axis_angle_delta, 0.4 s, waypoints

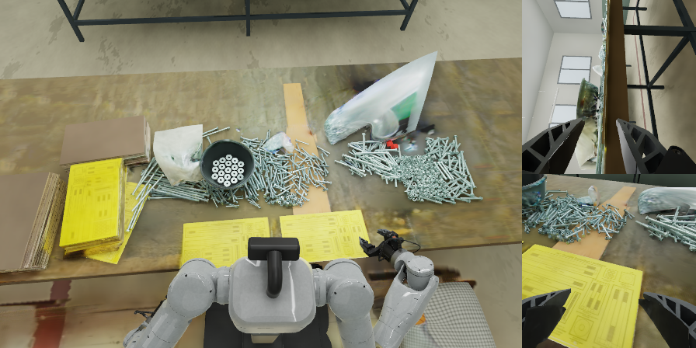R 257 -407 148, 75 32 -58, 39 -92 0, 79. L 94 328 -4, 84 -54 0, 0 0 -100, 35. Camera -180 40 1300, 53 -1 -85, 1 -100 2

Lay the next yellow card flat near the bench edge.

done
